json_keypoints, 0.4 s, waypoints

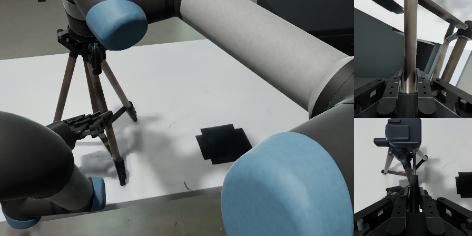R 671 153 377, 43 1 -90, 2 -100 0, 16. L 691 159 191, 62 -78 -11, 71 62 -35, 19. Camera -65 107 804, 75 -13 -64, -17 -99 0
{"right": {"points": [620.2, 152.0, 485.3, 671.0, 171.5, 376.8, 671.8, 135.5, 376.7]}, "left": {"points": [617.0, 252.6, 204.6, 705.1, 171.3, 184.4, 677.7, 147.5, 197.8]}}

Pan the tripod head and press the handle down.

{"right": {"points": [619.0, 188.4, 470.9, 670.9, 187.9, 362.2, 666.8, 168.3, 362.2]}, "left": {"points": [617.0, 252.6, 204.7, 698.5, 165.6, 187.7, 684.3, 153.2, 194.6]}}
